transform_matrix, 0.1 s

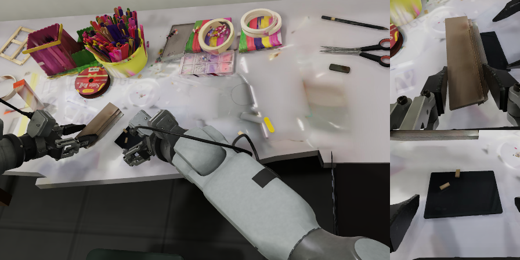R 612 185 23, 46 66 -60, 82 -57 1, 100. L 587 285 78, 61 -43 -67, -58 -82 0, 38. Camera 146 -198 851, 48 25 -84, 12 -97 -22
right matrix: 0.333 0.822 0.462 0.612 0.495 -0.569 0.656 0.185 0.803 0.010 -0.596 0.023; gripper: 0.100
left matrix: 0.547 -0.576 0.608 0.587 -0.387 -0.818 -0.426 0.285 0.742 -0.002 -0.670 0.078; gripper: 0.038

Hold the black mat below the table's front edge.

right matrix: 0.340 0.822 0.457 0.611 0.500 -0.570 0.652 0.187 0.797 0.007 -0.604 0.004
left matrix: 0.546 -0.577 0.608 0.587 -0.388 -0.817 -0.427 0.285 0.743 -0.003 -0.669 0.078; gripper: 0.024
